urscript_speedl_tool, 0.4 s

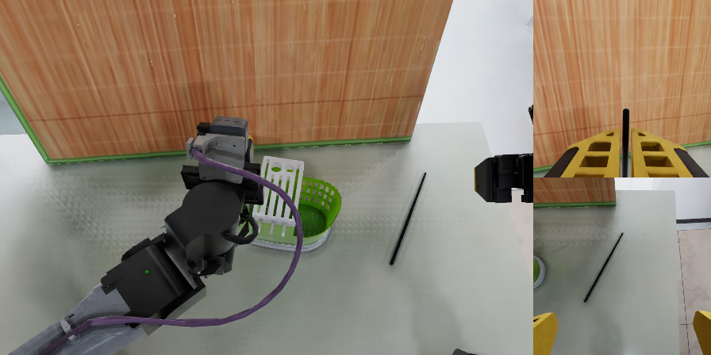R 365 534 263, -1 87 49, 100 -1 4, 93. L -48 484 301, 12 12 99, 99 -1 -12, 3. Camera 849, -1 90 44, 100 1 0

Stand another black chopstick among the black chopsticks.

speedl(in_tool([0.000, 0.000, 0.000, 0.00, 0.00, 0.00]), a=5) # right
rq_move(0) # right
speedl(in_tool([-0.135, -0.010, 0.008, 0.00, -0.01, 0.01]), a=5) # left
rq_move(255) # left
